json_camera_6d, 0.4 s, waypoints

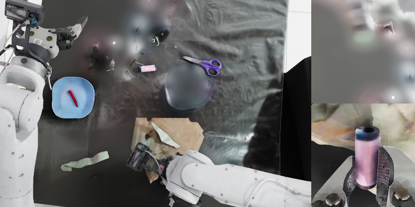R 34 181 1092, -19 8 98, 46 -87 16, 17. L -215 -209 850, 25 -88 41, 97 26 -3, 121. Camera 1129, 0 -19 -98
{"right": {"position": [0.034, 0.181, 1.092], "rotation": [-0.867, -0.483, -0.124, 0.463, -0.872, 0.160], "gripper": 0.017}, "left": {"position": [-0.215, -0.209, 0.850], "rotation": [0.077, -0.400, -0.913, 0.965, 0.260, -0.033], "gripper": 0.121}}

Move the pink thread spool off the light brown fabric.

{"right": {"position": [0.035, 0.181, 1.087], "rotation": [-0.867, -0.483, -0.121, 0.463, -0.871, 0.161], "gripper": 0.010}, "left": {"position": [-0.215, -0.209, 0.850], "rotation": [0.077, -0.400, -0.913, 0.965, 0.260, -0.033], "gripper": 0.121}}
